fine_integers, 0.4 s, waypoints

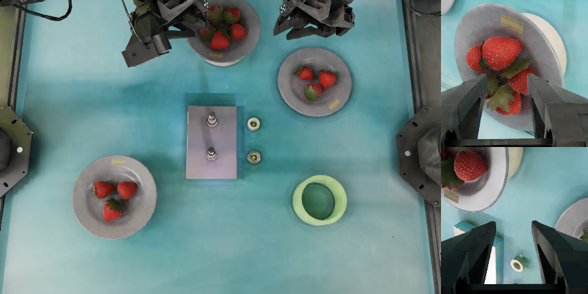R 221 -136 115, -4 55 -83, 4 -83 -55, 29. L 224 36 118, 2 -58 -81, -7 81 -58, 31. Camera -161 -4 793, 22 -1 -97, 1 -100 1
22085,-13558,11500,-25572,-728,401,2907,22373,3613,11841,1184,-29845,9628,3137

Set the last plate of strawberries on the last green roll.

19112,-18574,11500,-25593,-622,170,3002,18405,-2408,11841,851,-29713,9770,3122
